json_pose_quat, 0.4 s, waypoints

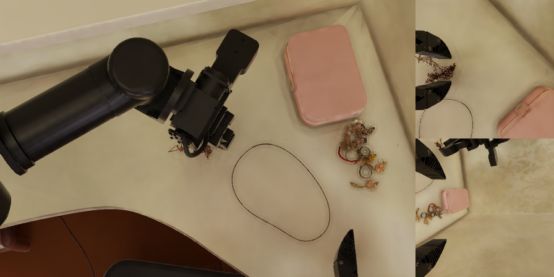R 259 -229 197, 95 12 -28, 12 -99 -1, 105. L 395 43 48, 8 -3 -100, -40 -92 0, 42. Camera 165 13 1076, 21 2 -98, 12 -99 0
{"right": {"position": [0.259, -0.229, 0.197], "rotation": [0.042, -0.799, -0.045, -0.598], "gripper": 0.105}, "left": {"position": [0.395, 0.043, 0.048], "rotation": [0.007, 0.978, -0.204, 0.045], "gripper": 0.042}}

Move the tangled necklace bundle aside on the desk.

{"left": {"position": [0.359, 0.052, 0.022], "rotation": [0.008, 0.976, -0.214, 0.044], "gripper": 0.035}}
